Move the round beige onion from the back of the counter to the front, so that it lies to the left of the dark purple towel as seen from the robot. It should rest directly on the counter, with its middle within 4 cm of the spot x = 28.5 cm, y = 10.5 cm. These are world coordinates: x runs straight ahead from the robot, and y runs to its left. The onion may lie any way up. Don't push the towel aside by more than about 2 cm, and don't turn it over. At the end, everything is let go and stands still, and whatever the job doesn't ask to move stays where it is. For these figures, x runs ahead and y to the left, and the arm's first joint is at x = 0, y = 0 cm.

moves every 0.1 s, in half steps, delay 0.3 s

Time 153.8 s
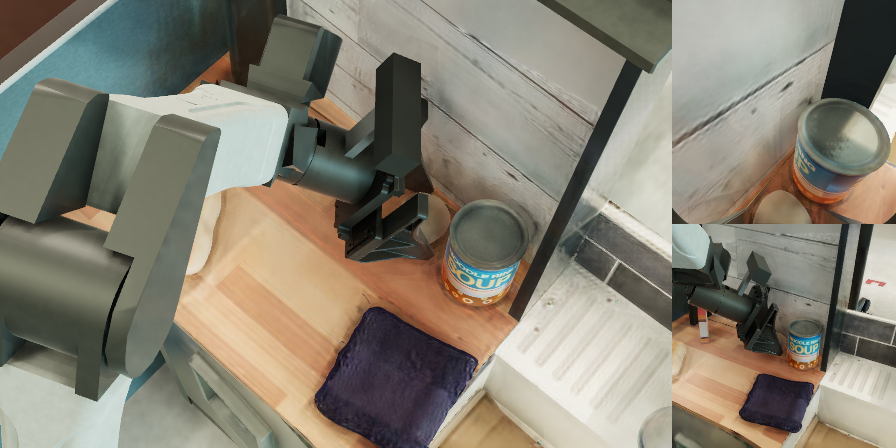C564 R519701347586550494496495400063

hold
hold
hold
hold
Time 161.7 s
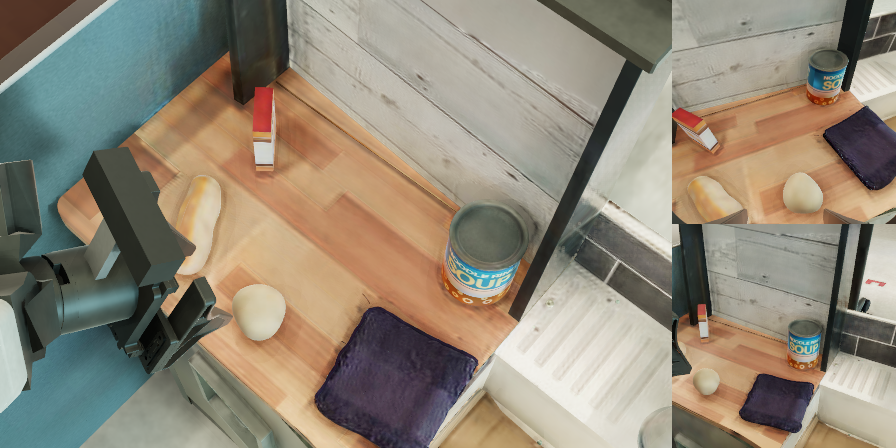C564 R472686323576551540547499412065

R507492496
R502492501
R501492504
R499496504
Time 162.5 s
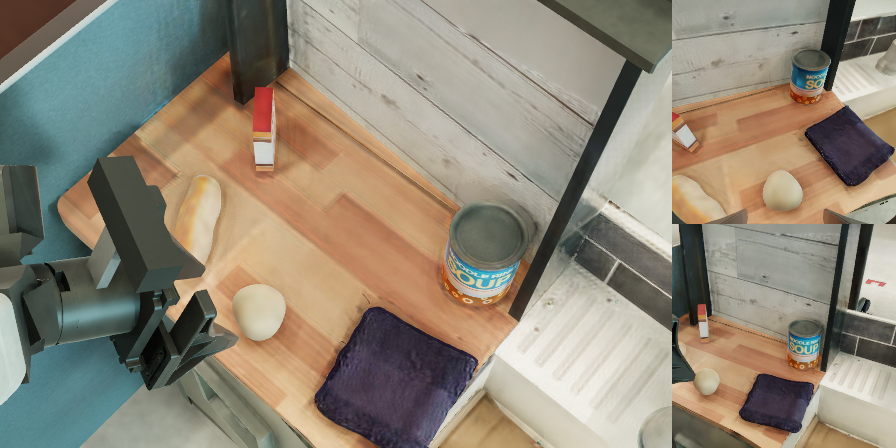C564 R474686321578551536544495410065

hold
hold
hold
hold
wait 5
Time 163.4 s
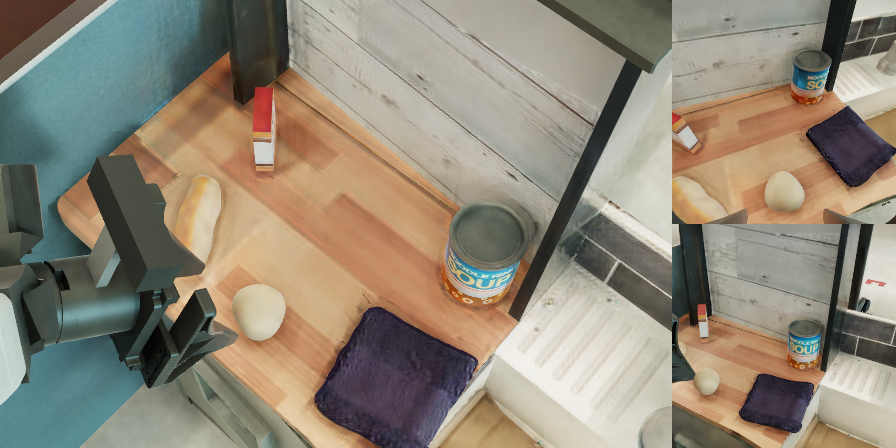C564 R474685321578550536544496410065

done
